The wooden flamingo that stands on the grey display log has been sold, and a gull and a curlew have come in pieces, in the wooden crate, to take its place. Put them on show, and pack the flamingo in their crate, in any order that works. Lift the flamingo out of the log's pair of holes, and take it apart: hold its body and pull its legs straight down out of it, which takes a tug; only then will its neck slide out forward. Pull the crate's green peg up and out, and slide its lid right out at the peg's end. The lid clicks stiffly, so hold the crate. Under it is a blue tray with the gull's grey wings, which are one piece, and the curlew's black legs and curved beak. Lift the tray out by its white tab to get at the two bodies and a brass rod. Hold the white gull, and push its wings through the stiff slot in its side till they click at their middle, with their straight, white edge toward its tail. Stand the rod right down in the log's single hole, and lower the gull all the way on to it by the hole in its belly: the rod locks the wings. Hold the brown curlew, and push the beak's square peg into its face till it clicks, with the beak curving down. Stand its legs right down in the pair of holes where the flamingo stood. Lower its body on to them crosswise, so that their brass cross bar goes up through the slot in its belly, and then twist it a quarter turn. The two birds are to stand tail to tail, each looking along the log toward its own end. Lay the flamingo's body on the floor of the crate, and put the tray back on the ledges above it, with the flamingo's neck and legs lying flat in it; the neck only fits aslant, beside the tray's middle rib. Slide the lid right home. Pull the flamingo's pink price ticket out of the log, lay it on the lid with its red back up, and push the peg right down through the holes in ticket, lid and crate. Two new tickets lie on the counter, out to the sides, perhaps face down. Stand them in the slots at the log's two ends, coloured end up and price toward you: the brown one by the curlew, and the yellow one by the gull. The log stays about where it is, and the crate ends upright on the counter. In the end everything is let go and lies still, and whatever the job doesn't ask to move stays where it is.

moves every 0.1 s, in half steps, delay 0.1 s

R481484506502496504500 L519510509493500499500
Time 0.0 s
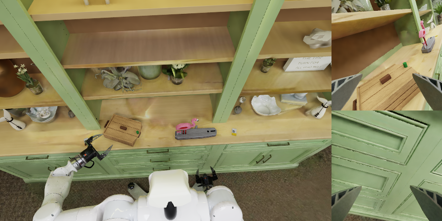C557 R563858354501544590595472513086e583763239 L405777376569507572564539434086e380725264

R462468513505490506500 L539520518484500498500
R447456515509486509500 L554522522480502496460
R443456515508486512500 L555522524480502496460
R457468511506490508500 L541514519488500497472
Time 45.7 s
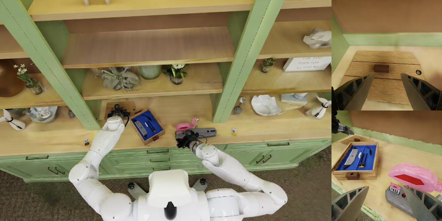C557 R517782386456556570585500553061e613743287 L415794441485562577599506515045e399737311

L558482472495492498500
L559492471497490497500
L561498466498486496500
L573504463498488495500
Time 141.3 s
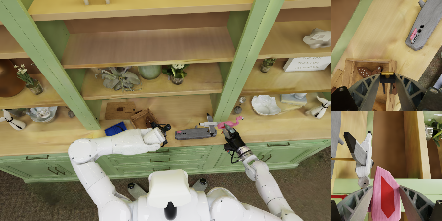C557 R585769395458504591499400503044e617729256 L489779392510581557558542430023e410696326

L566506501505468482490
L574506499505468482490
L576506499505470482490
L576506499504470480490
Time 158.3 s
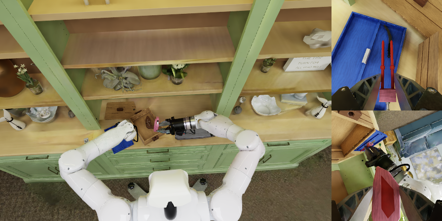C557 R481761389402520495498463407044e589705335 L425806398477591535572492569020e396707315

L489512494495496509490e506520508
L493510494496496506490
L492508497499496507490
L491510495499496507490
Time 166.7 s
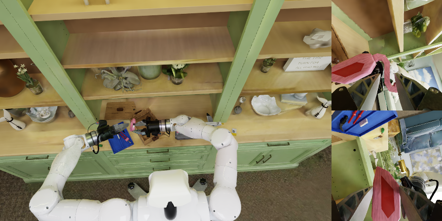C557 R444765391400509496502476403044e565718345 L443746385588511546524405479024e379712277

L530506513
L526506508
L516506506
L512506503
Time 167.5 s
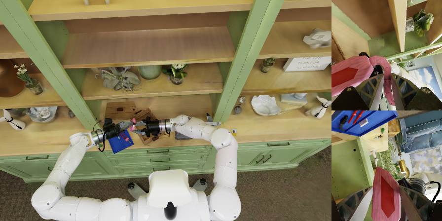C557 R444765391400509496501476403044e565718345 L449747388588512546524405478011e380712280

L502502499500500500490
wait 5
L503498501
L504494500
L505486502
L506480504
L510470507
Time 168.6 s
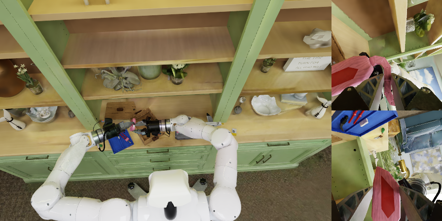C557 R444765392400509496501476403044e565718345 L449747388588513546525405479011e380712280

L512462508
R498504496 L515450509
R499508494 L516442510
R499512492 L518436511506502495490
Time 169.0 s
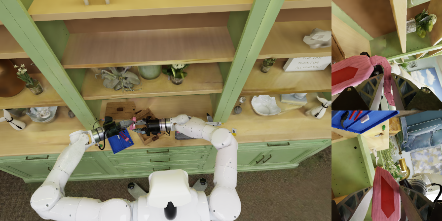C557 R444763393400507497501477403044e565718345 L449745389587516547527405482011e380711280

R500518491 L520432511506502493490
R500522489 L519434509507502492490
R500524489 L517442508508504494490
R501510497 L505484502
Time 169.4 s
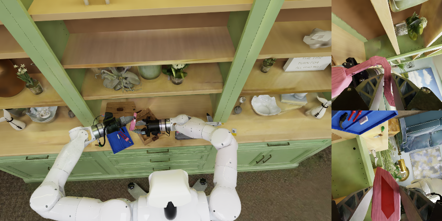C557 R444765391400508496502476403044e565718345 L452736391588512546524405479011e380710280

R503504503 L499492503
R503504503 L499494503
R504504505 L499496503
R502504505 L499496503
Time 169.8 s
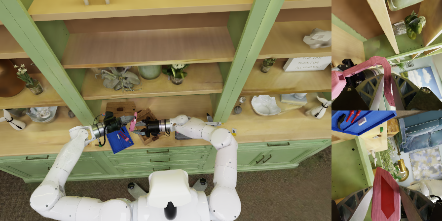C557 R444765391400508495502476403044e565718345 L453735391588512545524405478010e380710281

R502504505 L499496503
R502504505 L498496501
R504504505 L498496501
R504504505 L498496501
R502504505 L498496501
R503504507 L498496501
R503504507
R504504505
R503504503
R503504503
R502504505
R502504505
R502504504
R502504504
R502504504
R503502503
R503502501
hold
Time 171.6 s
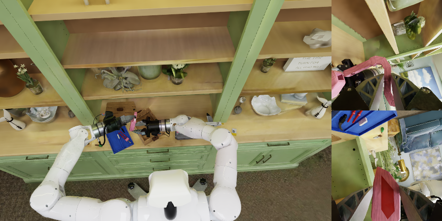C557 R444765391400508496502476403044e565718345 L452734391588512546524405478010e380710281

R502504504
R502504504
R502502504
hold
R501504502
R506504504492504497490
R511506506483508497490
R517506508478510495490
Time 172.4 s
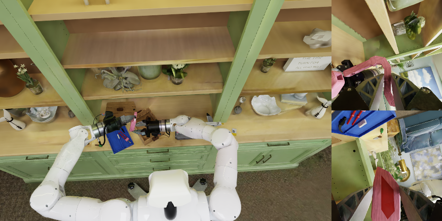C557 R445766391400509498499471404044e567717345 L452734391588512546524405478010e380710281

R519508507473512494490
R520506506471514493490
R522508505468516492490
R523506507466516493490 L490518502501502508490
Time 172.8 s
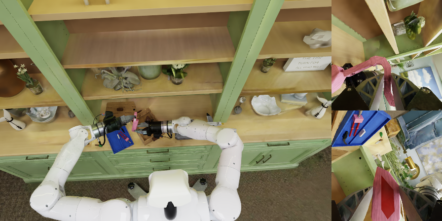C557 R449767393401514505489451413044e572715343 L452734391588512546524405478010e380710281

R522506505465516491490 L477534504503504516490
R520506506465516491490 L469546505505504522490
R520502506466516493490 L467552504504506524490
R520502506469514494490 L462558504505506526490
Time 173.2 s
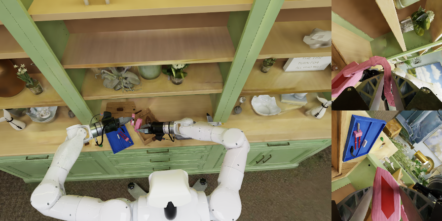C557 R452769394403521511477434428044e577712342 L447742391587522544535410475010e380710283

R520502506473514494490 L460562505506506528490
R513500505480510496490e520500491 L471548504505506522490
R512502503479510496490e518500492 L473548503504506523490
R516502506474512496490 L467556504505506526490
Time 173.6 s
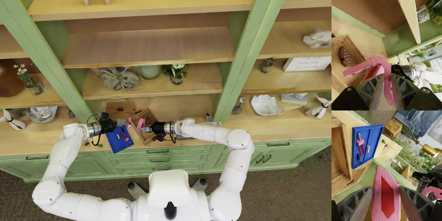C557 R456770395405527515469423444044e581710340 L440752392584536541549419470010e381709285

R515504504480510494490 L472546502505504520490
R514500507480510496490 L472546502505506522490
R516502506474512496490 L466558502506508528490
R513502505480510496490 L471546504503506521490
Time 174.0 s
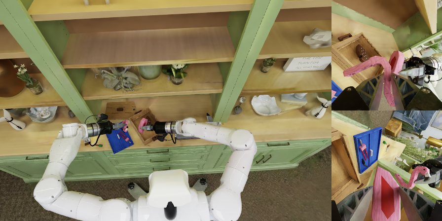C557 R459772395407533517462416461044e584709339 L433763393578548540562430464010e381709287

R511498506480510496490 L473546503503506521490
R513500505474514496490 L467556504505506526490
R511500506481512497490 L474546501505506522490
R510500502482512499490e512506492 L472546502505506522490
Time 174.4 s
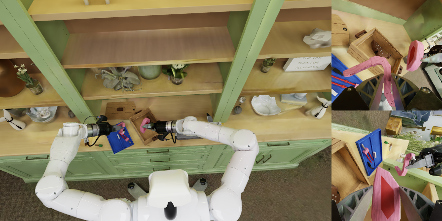C557 R461772396410539519457412478044e586707338 L426772393571559539571442460010e382709290

R512502503476516500490e514506492 L464556503505508526490
R510500502480512500490 L470548502504506523490
R508502503482512499490 L472550502504506523490
R511502506476518500490 L465558500505506526490
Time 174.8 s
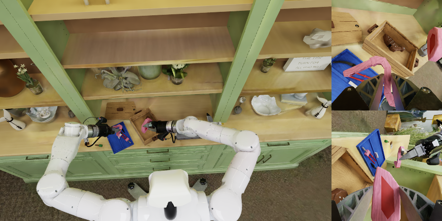C557 R463773397412542522456411496044e587708336 L419782394561569539578456455010e382709291

R509500505482514499490 L473550499503506521490
R508498503482514499490 L475550498503506521490
R511500504477518502490 L466558502506508528490
R509498505483514501490 L473550499504506523490
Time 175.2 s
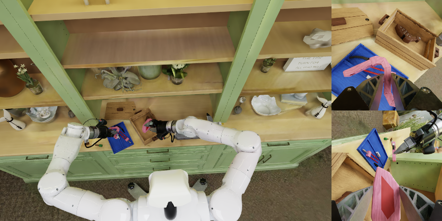C557 R465774397415547525457412518044e589707336 L411793395548578540583475450010e383709292

R509500505480516500490 L477550497503506521490
R511502506473520499490 L469558499505508526490
R508500503483512501490 L480544496502506519490
R509498505483514501490e507506497 L488534497499506513490
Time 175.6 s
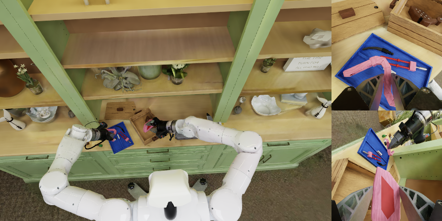C557 R467774398418550527459415534044e589707335 L405801396538583541584488447010e383709293

R511502506474520501490 L481536502503506516490
R511500504471522500490 L482536499502504514490
R513502505471522500490 L491526495500504509490
R513500505470522501490 L499514498
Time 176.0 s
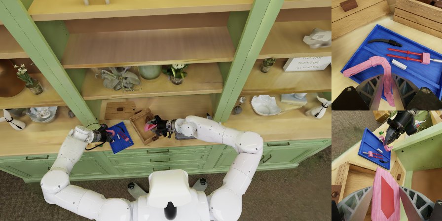C557 R469775399422555529465423554044e590707335 L401807396531586541583496445010e383710294

R514500507470522501490 L501508497
R513500509471524500490 L501504497
R512500508471524500490 L503504497
R511500506470522501490 L503504497
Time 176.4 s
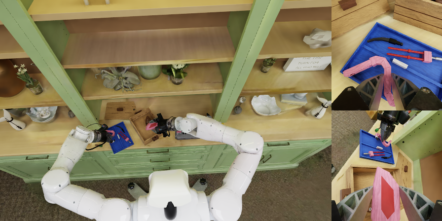C557 R472776400427562528477438575044e590707335 L401808396531586541583497444010e384710295

R512498508470522502490e497510503 L503504497
R511500510472522502490e495512504 L501504497
R510504507470522501490 L501504497
R503510507471524498490
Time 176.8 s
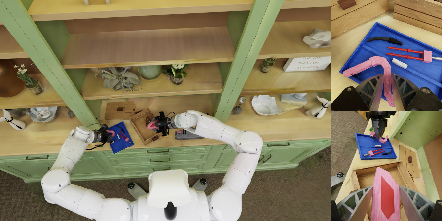C557 R475777400431568526490456589044e588708336 L401808396531586541583497444010e384710295

R497512508474526496490
R488520508475526494490
R480526509476524491490
R469534510478526486490
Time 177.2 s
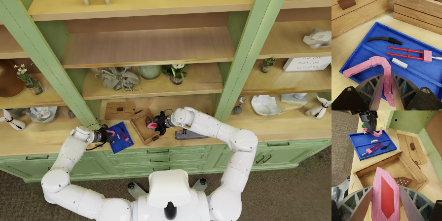C557 R474781402438575524506475596044e582708339 L401808396531586541583497444010e384710295

R464538512480528485490
R458540508478526486490
R463540510478526486490
R475524509488516492490
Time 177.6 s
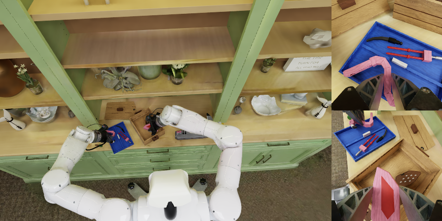C557 R467789403452585522523488597044e568710344 L401808396531586541583497444010e384710295

R479520507490512493490
R482524508489516490490
R476522504490514492490e437490506
R484514503492510497490e458480504
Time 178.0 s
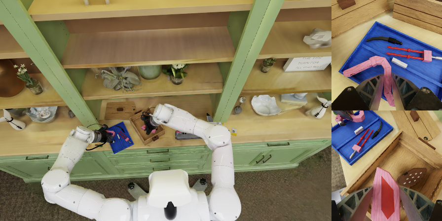C557 R463793404460589519533495594044e557712347 L401808396531586541583497444010e384710295

R497512512497508493490
R496512511497508493490
R491510504496508495490
R493512503494508496490
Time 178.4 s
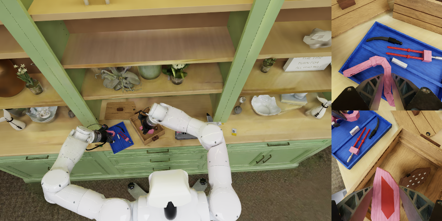C557 R460796405464592518538496592044e549710347 L401808396531586541583497444010e384710295

R493508503495506498490e471480498
R492508501495504498490e468476497
R501508513499506494490
R500506509
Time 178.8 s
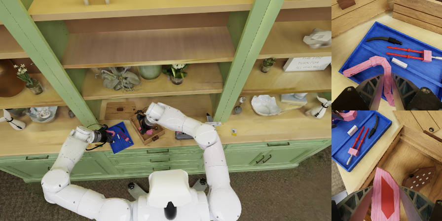C557 R459798405467593516542499591044e543708347 L401808396531586541583497444010e384710295

hold
hold
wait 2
R504510500502500499490 L502506499
R504520500506500499490 L504514498
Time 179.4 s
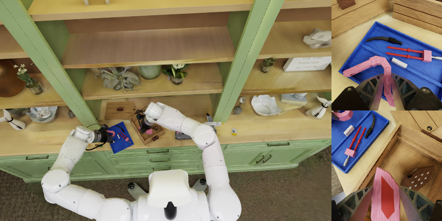C557 R459798406468593517543499590044e542709346 L401808396531586541583497444010e384710295

R504532498506500499490 L504520498
R501534497504500500490e503502501 L504520498
R501522497e497490499 L500512500
R507520501 L498508501
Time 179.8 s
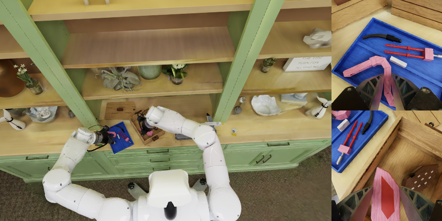C557 R459805406468593520544496590044e542710346 L403812395531586541582497443010e384711296

R502520504 L496506502
R501522502 L498508501
R500518500 L498506501
R500514500e493492499 L498504501
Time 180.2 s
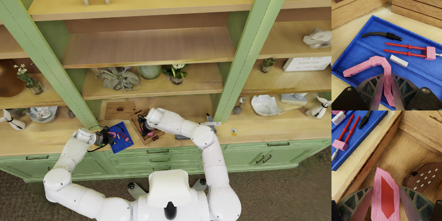C557 R460808406468593521543495590044e541711346 L403813395531586541582497443010e384711296

R500514500e491490500
R505512506
R502510505 L498502501
R499508503
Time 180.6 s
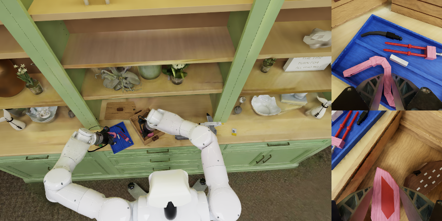C557 R460810406469593521543495590044e540710346 L402814395531586541582497443010e384712296

R500506500
hold
hold
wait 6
R502502499500500500514 L500498500502498499514
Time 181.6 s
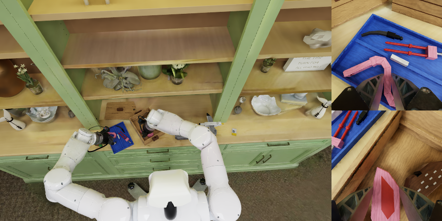C557 R459811406468593521543495590044e540711346 L402814395531586541583497444010e384712296

R502502499500500500507 L500500500502500499514
R502502499500500500506 L500500500499500498511
hold
hold
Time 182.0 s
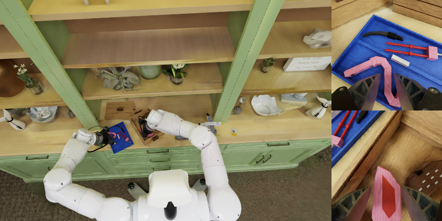C557 R460811406468593521543495590051e540711346 L402814396531586542583497444023e384712296

hold
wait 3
R504486498 L497488493
R506474495 L492476488
R510462493501502502500 L487464486501502502500
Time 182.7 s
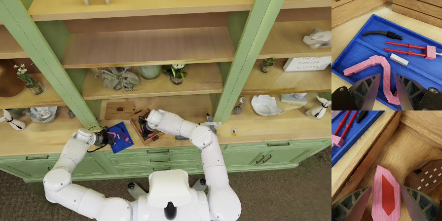C557 R460810406468593521543494590051e541710346 L402813395531586541583497444023e384711295

R510460493501504502500 L487462486502506504500
R510460498503512503500 L490462487502512505500
R509462500504516505500e526470499 L492466488501516508500
R505474502505522506500e522478499 L500474496503522512500
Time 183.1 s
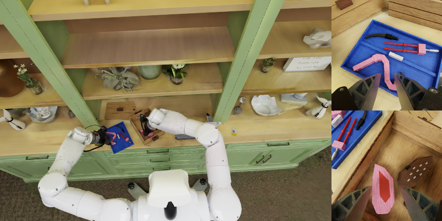C557 R463802405468591525551494586051e547706347 L400805392531587539578500438023e383709292

R508484512507528506500 L505482502504528514500
R502496510506530508500 L511490506503532516500
R497500512507532510500 L509494511504532518500
R497504512506534508500 L511494510503534516500
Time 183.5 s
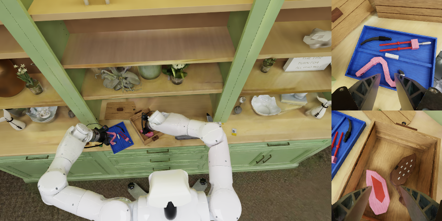C557 R464800409470588536567492574051e551705347 L401802392529589535565509424023e383707293

R496504511506534508500 L511496510503534516500
R494504511507534510500 L509496511504532518500e510498522
R495506509507532510500 L511496510502534519500e509500520
R496506511506532508500 L516494510503534516500
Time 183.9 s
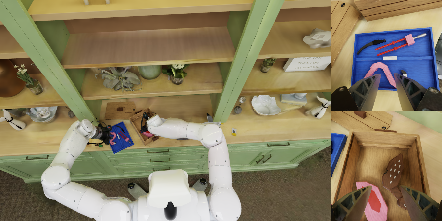C557 R465800413476584548584493554051e550709347 L403802394526592530543517411023e385705298

R494506511506534508500 L515492513503534516500
R494504511506532508500 L511494510503534516500
R496504511506530508500 L511494510504534518500
R496504511505526506500e481530497 L510496508504532518500
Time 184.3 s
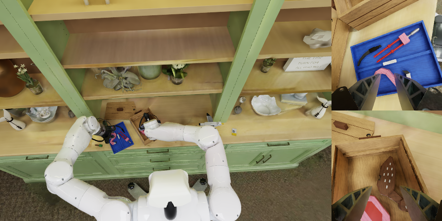C557 R465801416484580558595496532051e546714347 L405801396521594526518523404023e388704302

R495504509503522507500e483530497 L515496509503534516500
R495504504502514505500 L515496509501534517500
R497502503502510504500 L511496510501534517500
L511494510504534518500
